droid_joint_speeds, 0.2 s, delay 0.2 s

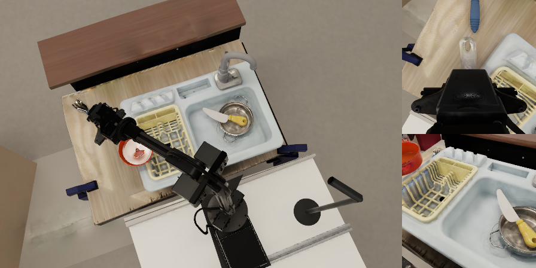R joints 34 9 10 1 64 2, 287 188 136, 9 6 -99, 52 -86 0, 19. Camera -36 81 1001, 26 -10 -96, -38 -92 0

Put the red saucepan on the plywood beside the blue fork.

[0.20, 0.48, -0.70, 0.03, 0.34, -0.14, 1.00]
